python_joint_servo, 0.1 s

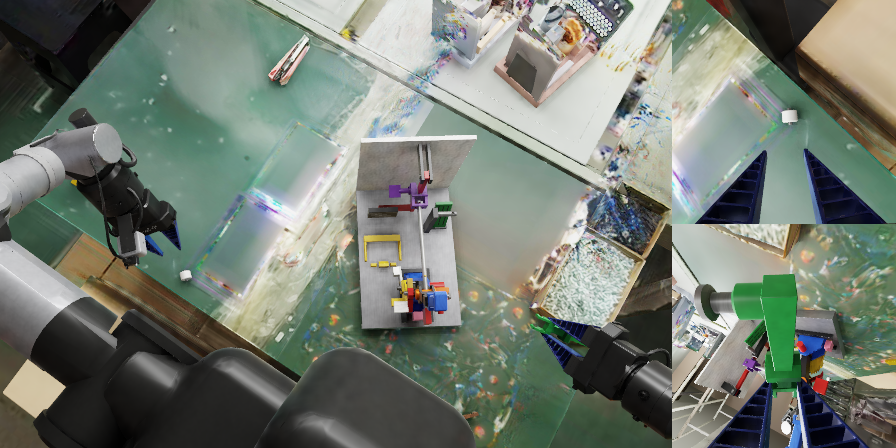R joints -29 -77 35 -85 -135 56 -33, 389 -242 189, 25 71 -66, -89 -10 -45, 25. L joints -2 91 -38 -79 130 66 -104, 153 443 81, -20 -49 -85, -73 65 -21, 39. Camera 118 25 1130, 24 15 -96, 53 -85 0
right.servo_j([-0.499, -1.338, 0.610, -1.487, -2.358, 0.978, -0.574])
right.gripper.move(0.025)
left.servo_j([-0.035, 1.589, -0.667, -1.381, 2.265, 1.148, -1.816])
left.gripper.move(0.039)

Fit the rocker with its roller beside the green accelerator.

right.servo_j([-0.561, -1.312, 0.606, -1.428, -2.343, 1.064, -0.630])
right.gripper.move(0.000)
left.servo_j([-0.034, 1.562, -0.681, -1.368, 2.246, 1.140, -1.816])
left.gripper.move(0.040)
